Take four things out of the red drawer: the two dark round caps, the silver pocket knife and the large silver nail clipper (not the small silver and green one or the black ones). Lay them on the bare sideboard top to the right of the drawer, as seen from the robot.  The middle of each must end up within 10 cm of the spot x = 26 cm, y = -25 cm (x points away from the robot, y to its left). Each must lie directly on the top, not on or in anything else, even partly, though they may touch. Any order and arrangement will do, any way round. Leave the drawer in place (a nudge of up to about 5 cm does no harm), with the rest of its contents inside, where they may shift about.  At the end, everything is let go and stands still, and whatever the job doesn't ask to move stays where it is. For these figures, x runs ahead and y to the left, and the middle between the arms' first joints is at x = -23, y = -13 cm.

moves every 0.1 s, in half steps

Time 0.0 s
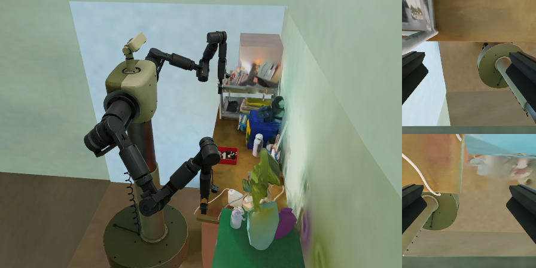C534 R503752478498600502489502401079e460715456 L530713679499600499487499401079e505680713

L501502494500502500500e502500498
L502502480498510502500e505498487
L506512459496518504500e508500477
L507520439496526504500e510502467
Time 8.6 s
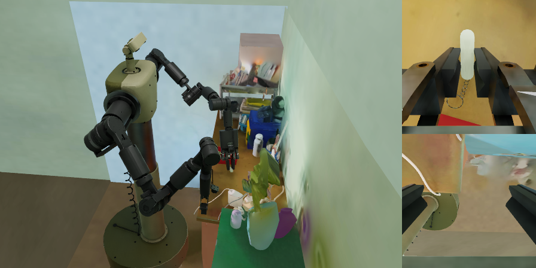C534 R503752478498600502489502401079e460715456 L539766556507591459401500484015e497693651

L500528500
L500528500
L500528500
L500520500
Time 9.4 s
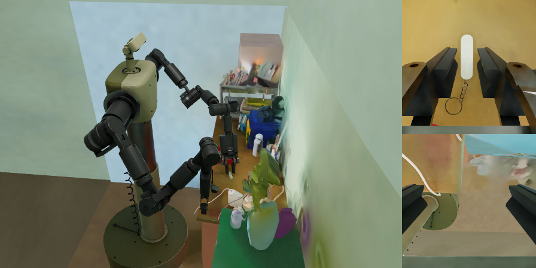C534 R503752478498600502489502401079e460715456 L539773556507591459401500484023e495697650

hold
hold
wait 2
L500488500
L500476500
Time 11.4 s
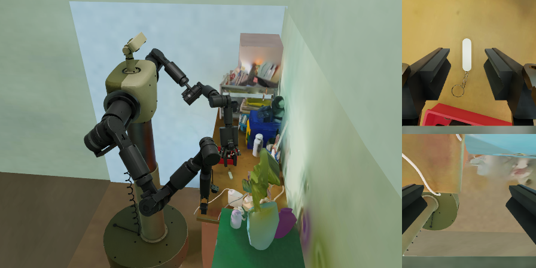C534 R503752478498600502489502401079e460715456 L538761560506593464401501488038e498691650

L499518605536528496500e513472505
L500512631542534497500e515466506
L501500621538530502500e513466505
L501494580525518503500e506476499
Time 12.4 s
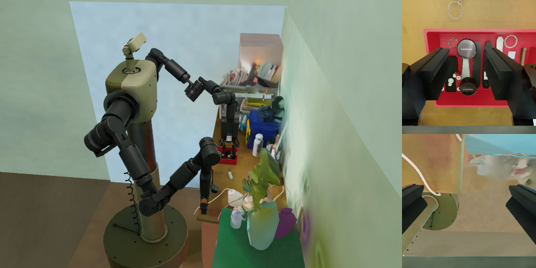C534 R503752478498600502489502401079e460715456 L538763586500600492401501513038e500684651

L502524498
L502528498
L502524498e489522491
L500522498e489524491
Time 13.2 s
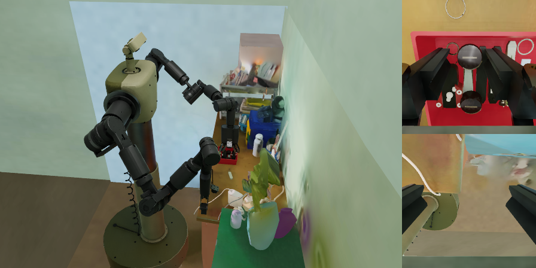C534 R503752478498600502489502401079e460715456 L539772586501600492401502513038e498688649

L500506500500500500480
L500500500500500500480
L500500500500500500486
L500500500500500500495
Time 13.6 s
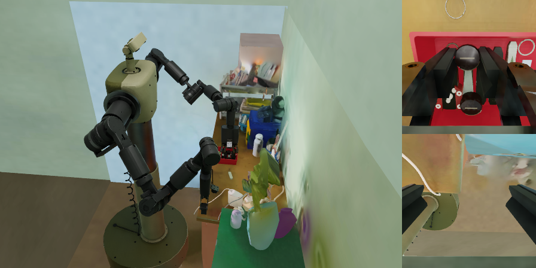C534 R503752478498600502489502401079e460715456 L539772586501600493401502512024e498688649

L500500500500500500495
L500500500500500500495
L500492500500500500505
L500484500
L500478500
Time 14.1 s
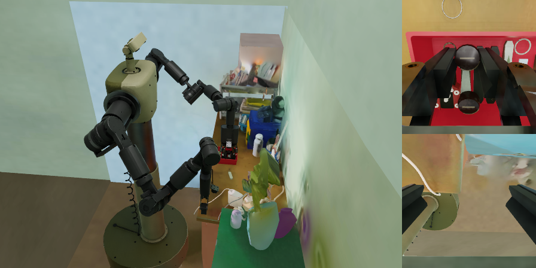C534 R503752478498600502489502401079e460715456 L538771586500600493401501513024e498688649

L500474500
L500472500
L500472500
L500472500
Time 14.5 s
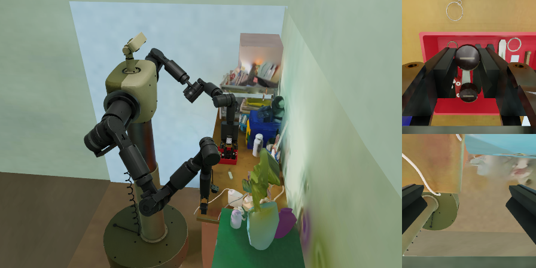C534 R503752478498600502489502401079e460715456 L538765586500600493401501513024e499685649

L502478500
L502476500
L500472500
L500472500
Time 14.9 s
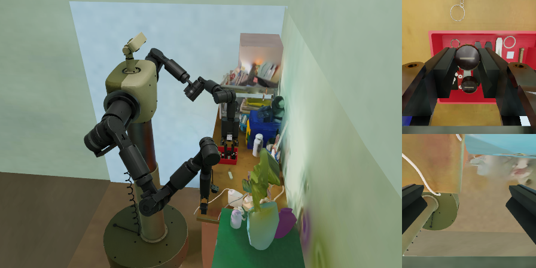C534 R503752478498600502489502401079e460715456 L539760586500600493401501513024e500683649

L500472500
L500472500
L500478500
L500490498
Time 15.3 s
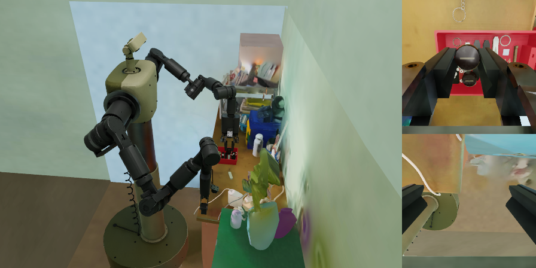C534 R503752478498600502489502401079e460715456 L539755586500600493401501513024e500680649

hold
hold
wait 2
L499504492498498498500e500508502
L491518471494492497500e496526502
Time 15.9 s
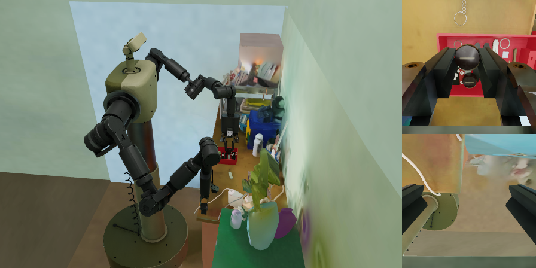C534 R503752478498600502489502401079e460715456 L538755584502600491401502510024e500682649

L476536446487486495500e490548503
L462544426479482496500e483566506
L446544413476478499500e477576507
L434536411472478503500e472574505
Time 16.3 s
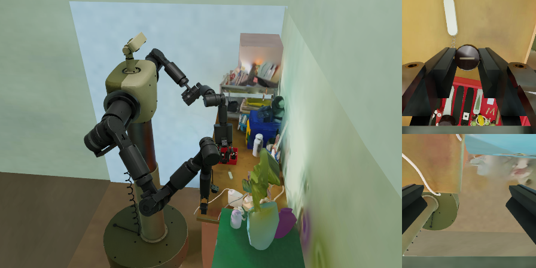C534 R503752478498600502489502401079e460715456 L529763567506597476400505494024e496694650

L428524415472482505500e470568505
L440514432478484504500e474552503
L459506458486492503500e484532502
L484502486494498503500e494512503
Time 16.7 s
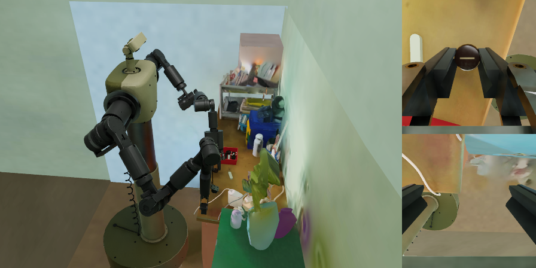C534 R503752478498600502489502401079e460715456 L519765555506593463401501484024e492703650

hold
hold
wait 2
L500512500
L500524500
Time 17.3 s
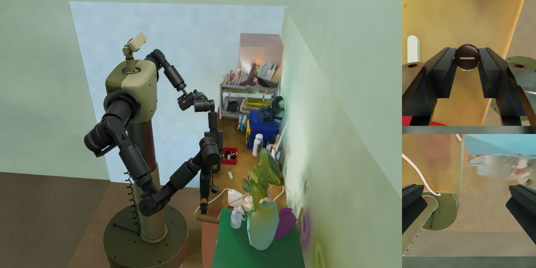C534 R503752478498600502489502401079e460715456 L518767554506593462401500484024e491705651

L500528500
L500528502
L500522500e483520496
L500514500e483518492
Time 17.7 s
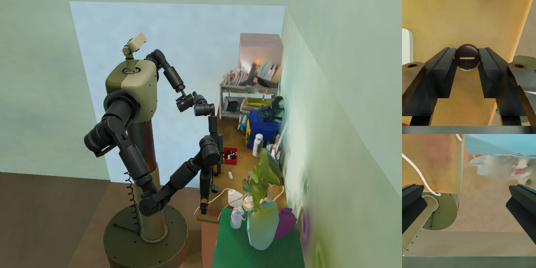C534 R503752478498600502489502401079e460715456 L519772555506593463401500484024e489708651

L498510500
L500506500500500500514
L500502500500500500513
L500500500500500500510
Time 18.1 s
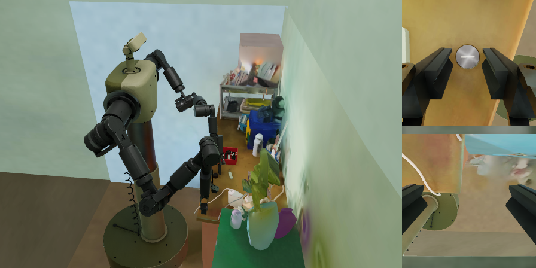C534 R503752478498600502489502401079e460715456 L519773555506593463401500484034e488709650

hold
hold
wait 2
L500488500
L500476500
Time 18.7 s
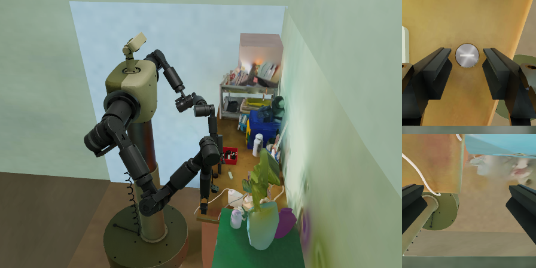C534 R503752478498600502489502401079e460715456 L518773555506593463401500484035e488709650

L502472500
L500480500
L500480500
L500474500
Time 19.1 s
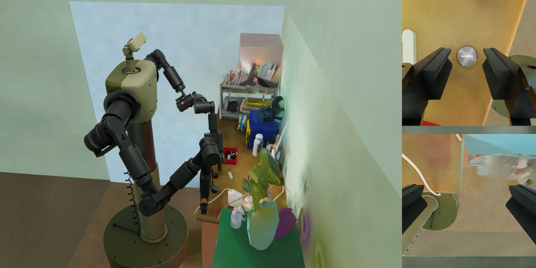C534 R503752478498600502489502401079e460715456 L518769555506593463401500484035e489707650

L500472500
L500472500
L500472500
L500472500
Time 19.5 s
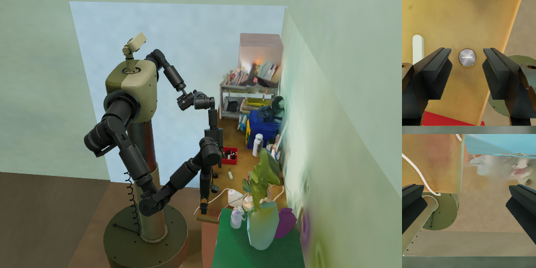C534 R503752478498600502489502401079e460715456 L518763555506593463401499483035e491704649

L500472500
L500482500
L500494500
hold
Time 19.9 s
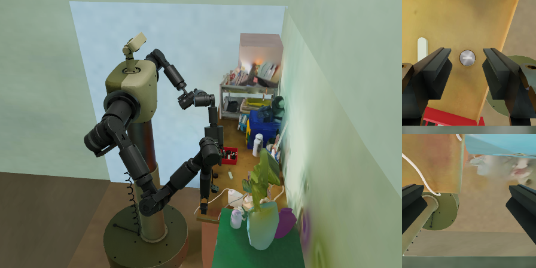C534 R503752478498600502489502401079e460715456 L519759555506593463401499483035e492702649

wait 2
L510506519504504498500e507498507
L538520572515514494500e521492530
L569528633527522493500e536484552
L581524670533526492500e542476570
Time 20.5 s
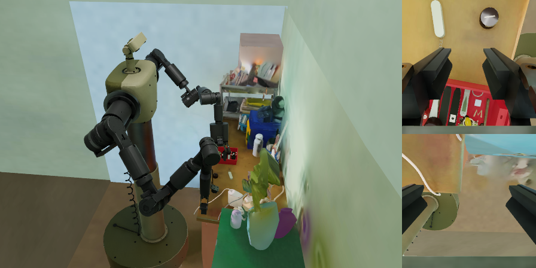C534 R503752478498600502489502401079e460715456 L528762575506597476400505498035e497699657

L578510679532526495500e540472574
L561498656526522499500e533472565
L537494599516514502500e520478540
L514498537506504501500e507490513
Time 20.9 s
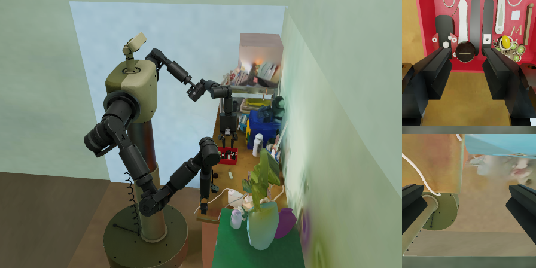C534 R503752478498600502489502401079e460715456 L539763602504600491401505512035e503695669

L503500506
hold
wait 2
L502512500
L504524500
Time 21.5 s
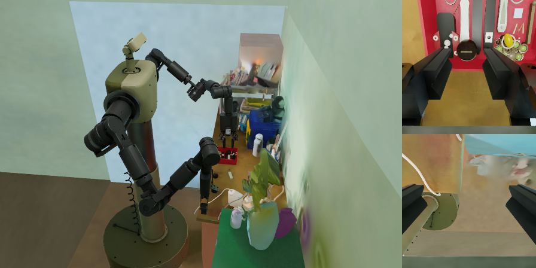C534 R503752478498600502489502401079e460715456 L540764602504600491401505512035e503695669

L504526500
L502524500e487524489
L502522498e485526488
L500524496
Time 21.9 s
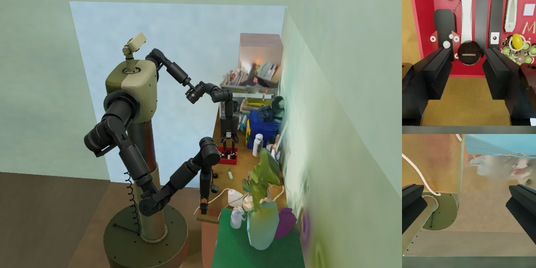C534 R503752478498600502489502401079e460715456 L540769602505600491401506512035e501698667

L500518498
L500510500
L502504500500500500483
L500502500500500500483
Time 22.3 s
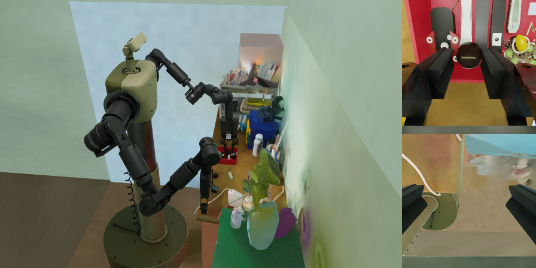C534 R503752478498600502489502401079e460715456 L541771602504600491401505512027e500699667

L500500500500500500488
L500500500500500500495
L500500500500500500495
L500500500500500500495
L500492500500500500505
L500484500
L500478500e497500492
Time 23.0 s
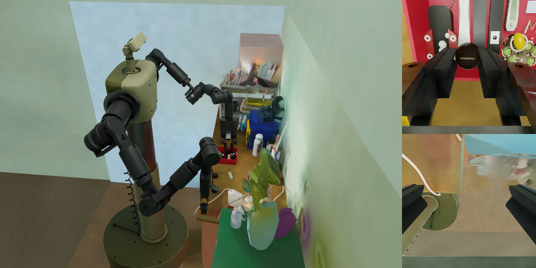C534 R503752478498600502489502401079e460715456 L540770602504600492401505512024e500699667

L500474500e499498492
L500472500
L500472500
L500472498
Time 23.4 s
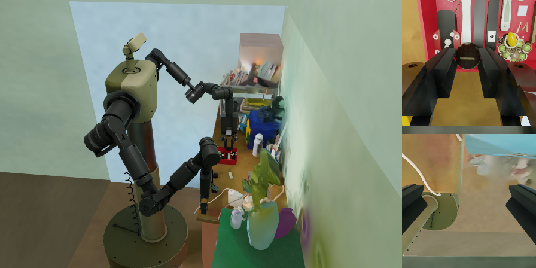C534 R503752478498600502489502401079e460715456 L540765602504600492401505512024e501698666

L500478498
L500478500
L500474500
L500472498
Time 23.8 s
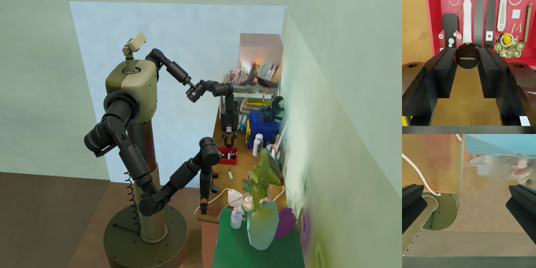C534 R503752478498600502489502401079e460715456 L540759602504600492401505512024e502695665

L500472498
L500472500
L500476500
L500490500
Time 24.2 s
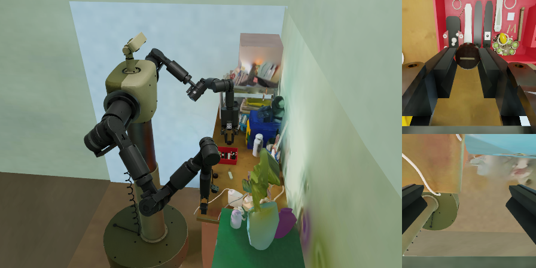C534 R503752478498600502489502401079e460715456 L540754602504600492401505512024e503692665

hold
hold
hold
L501504488498498500500e500500498
L501514458490496501500e497498488
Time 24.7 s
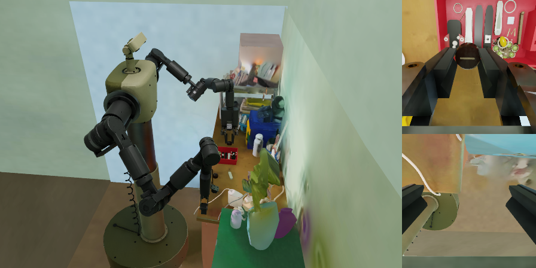C534 R503752478498600502489502401079e460715456 L541754599504599489401505511024e502692664

L506524421482492504500e496496480
L509534394477486507500e493490469
L513536382472482505500e490492467
L520532383472480503500e490492465
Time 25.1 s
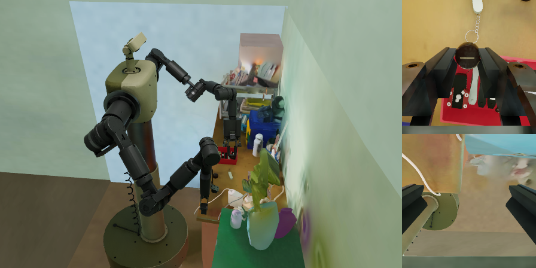C534 R503752478498600502489502401079e460715456 L543761577503596472400502499024e501690657

L525528393472478503500e488490467
L524522409476480503500e491490471
L523514433482484500500e491490475
L514506460488490499500e495496487
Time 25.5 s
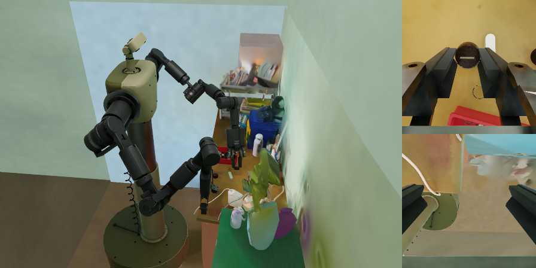C534 R503752478498600502489502401079e460715456 L548765560507590457401500485024e499688652

L504502485e497498494
hold
hold
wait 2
L500512500
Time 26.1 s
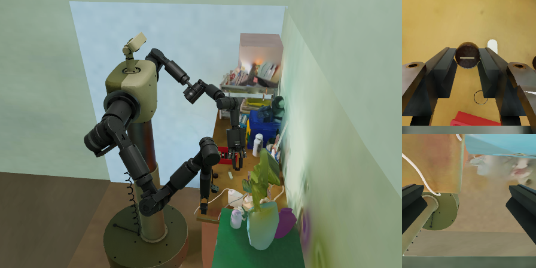C534 R503752478498600502489502401079e460715456 L549765559507590456401500484024e499688652

L500524500
L502526500
L500528500
L500522500
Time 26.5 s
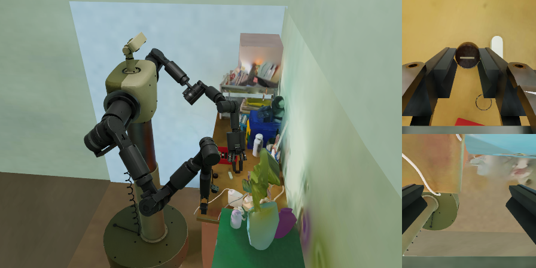C534 R503752478498600502489502401079e460715456 L549770558507590456401500484024e498690651

L500514500
L500510500
L500506500500500500514
L500500498500500500513
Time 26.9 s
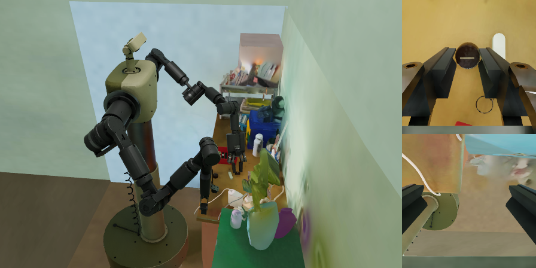C534 R503752478498600502489502401079e460715456 L549772558507590456401500484029e498690650

L500500500500500500510
hold
hold
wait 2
L500488500
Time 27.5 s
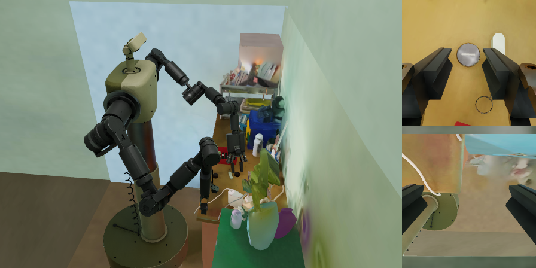C534 R503752478498600502489502401079e460715456 L549772558507590456401500484034e498690650

L500476500
L500472500
L500480500
L500480500
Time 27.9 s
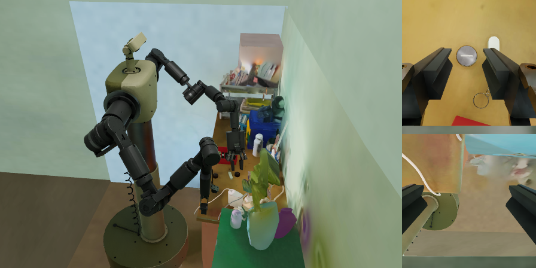C534 R503752478498600502489502401079e460715456 L548768559507590456401500484034e498689651

L500474500
L500472500
L502474500
L502472500e499492494
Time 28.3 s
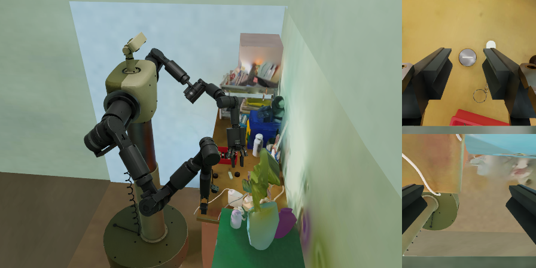C534 R503752478498600502489502401079e460715456 L548763559507590457401500484034e499687652

L500472500
L500482500
L500494500
hold
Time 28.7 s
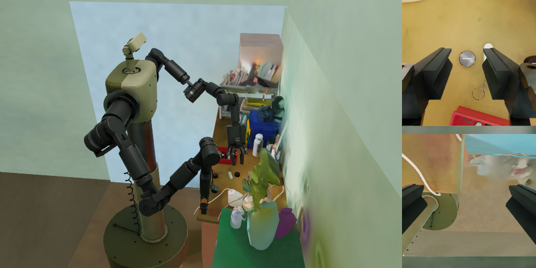C534 R503752478498600502489502401079e460715456 L548760559507590456401500484034e500687653

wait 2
L492508535508510501500e505498511
L472524616526532503500e519502544
L457528676537546506500e527504567
L464518649529538507500e521504560
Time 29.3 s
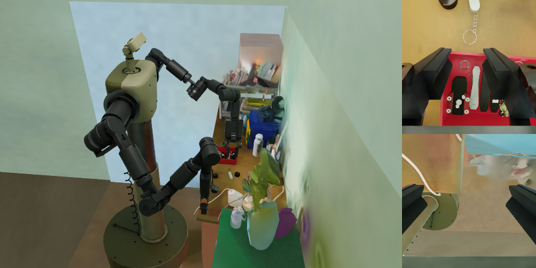C534 R503752478498600502489502401079e460715456 L542764584495596474400497508034e503687660

L485506564513516505500e509500525
L497500510
hold
hold
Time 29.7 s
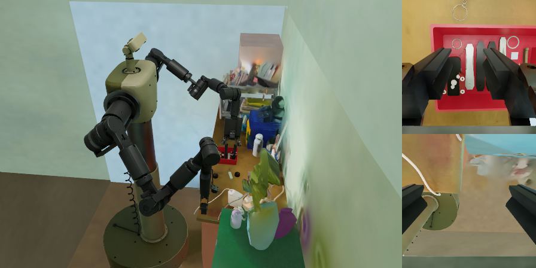C534 R503752478498600502489502401079e460715456 L541764588493597477401496512034e504687663

hold
L499510494500498500500
L497522488
L497524486500496500500
L497524488e486522485
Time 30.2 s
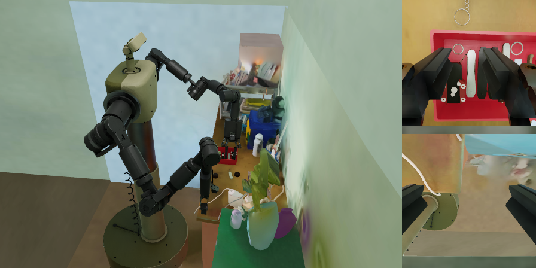C534 R503752478498600502489502401079e460715456 L541767586494597477401497510034e503688661

L497516492e489520487
L498518496
L500524500
L500526500
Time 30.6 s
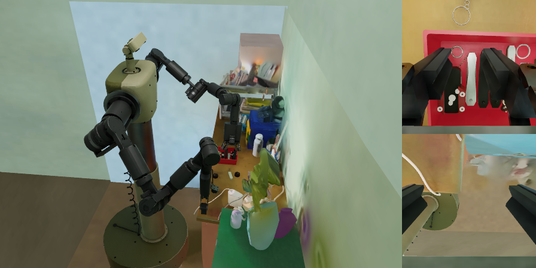C534 R503752478498600502489502401079e460715456 L541771585494597477401496510034e501691659

L500514500
L500508500
L502510500
L500508500
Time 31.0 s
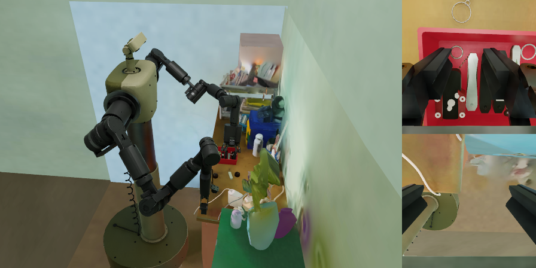C534 R503752478498600502489502401079e460715456 L541773585494597477401496510034e501692659

L500506500
hold
hold
L496500500
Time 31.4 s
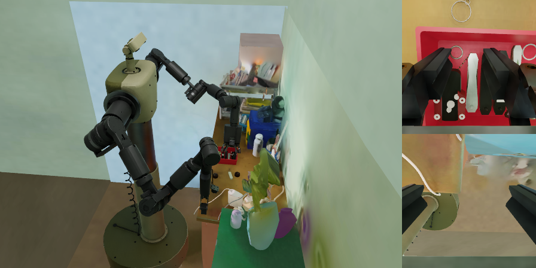C534 R503752478498600502489502401079e460715456 L540774585494597477401496510034e501692659

L492502501
L490504503
L490504503
L490504503500500500506
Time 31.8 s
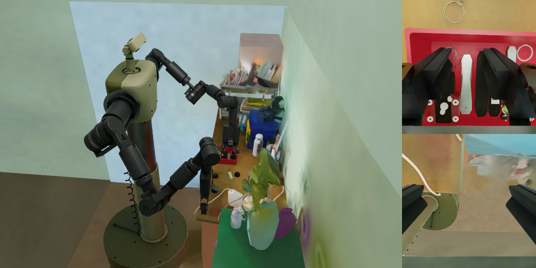C534 R503752478498600502489502401079e460715456 L539774585494597476401497510035e500695660

L488504503500500500506e493522507
L492502503500498500505e492518503
L494502501500498500508
L492504501500500500507
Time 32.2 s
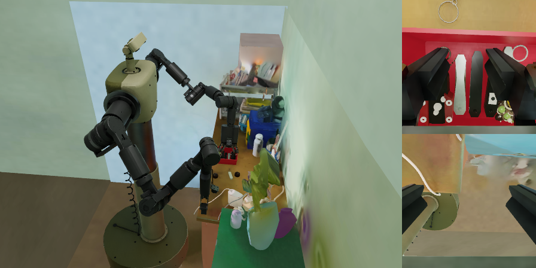C534 R503752478498600502489502401079e460715456 L537774585495597476401497510042e500697661

L494504503500500500505
L496490500500500500507
L498478496500500500506
L506482497500500496505
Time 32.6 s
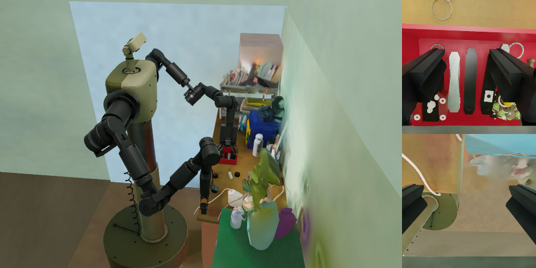C534 R503752478498600502489502401079e460715456 L535774586494597477401497510048e500698662

L512490499499500492500
L508496499
hold
hold
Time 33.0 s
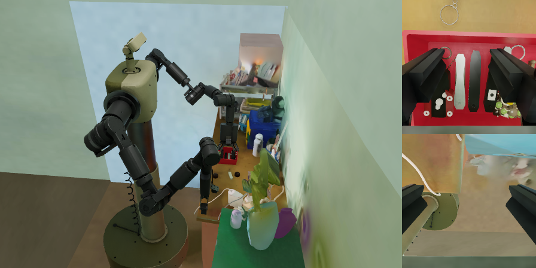C534 R503752478498600502489502401079e460715456 L537772585497597476400500510048e500698662

hold
L510506501500502504486
L520508502501504506486
L518504498501504506490
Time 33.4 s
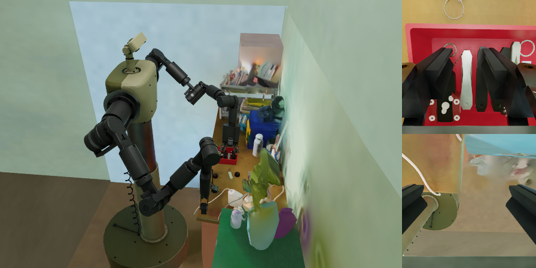C534 R503752478498600502489502401079e460715456 L539774586494597477401497512032e500695660

L508506497
L502508498
L498508500
L500504500
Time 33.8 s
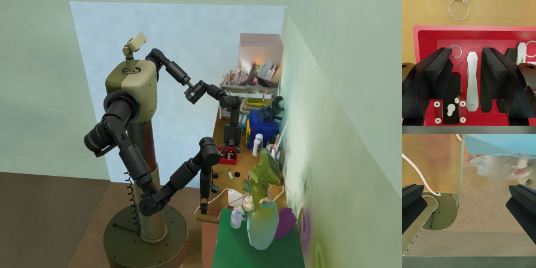C534 R503752478498600502489502401079e460715456 L541774586494597477401496513033e500693658

L500502500
hold
L496502500
L494502501
L490504503
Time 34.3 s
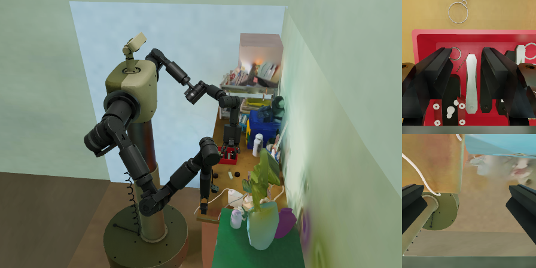C534 R503752478498600502489502401079e460715456 L540774585494597476401497513033e500694659

L488504503
L488504503500500500509
L488504503500500500509
L488504503500500500511
